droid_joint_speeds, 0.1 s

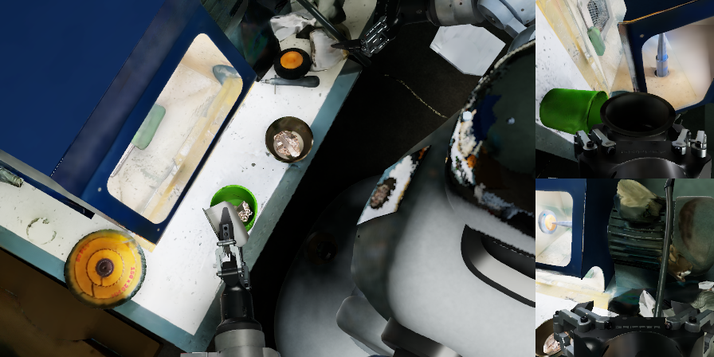R joints -112 76 71 136 20 -33 -39, 304 -314 202, 78 26 -57, 29 -96 -3, 103. L joints 101 -42 -23 -122 -116 24 6, 293 73 162, 56 -79 -27, 23 -16 96, 80. Camera 150 200 1197, 12 -21 -97, -87 -49 0

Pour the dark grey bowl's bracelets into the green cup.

[0.00, 0.00, 0.00, 0.00, 0.00, 0.00, 0.00, 0.00, 0.16, 0.21, -0.12, 0.06, 0.62, -0.18, 0.38, 0.62]
